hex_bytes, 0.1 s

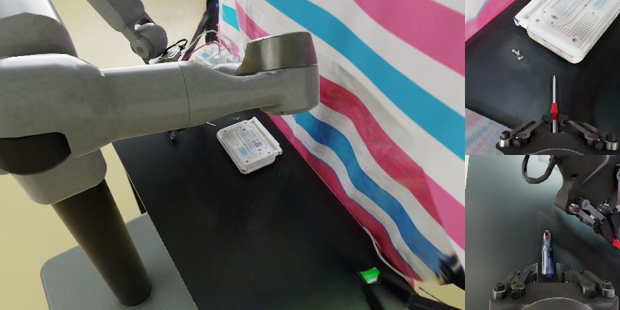R -182 826 781, -37 87 33, 88 21 43, 29. L -115 855 862, 46 87 -20, -42 1 -91, 8. Camera 867, 0 77 64, 100 0 0

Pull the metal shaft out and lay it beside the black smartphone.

7D880276D7DF8077F4A6A7FB8138017F57F8803CD4
